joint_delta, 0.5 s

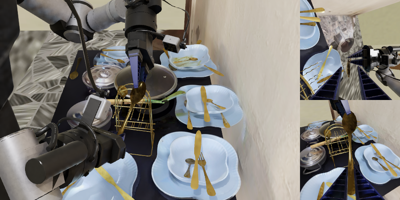R joints -1 -46 -2 -123 -91 60 -139, 350 -124 208, 39 82 -42, 90 -44 0, 14. L joints -45 29 -10 -94 88 83 63, 395 -27 274, 3 -87 -48, -23 -48 85, 37. Camera 416 -605 692, 1 78 -62, 100 -1 0

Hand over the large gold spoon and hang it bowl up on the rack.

R500500500500500500500486 L502489489505489490502499
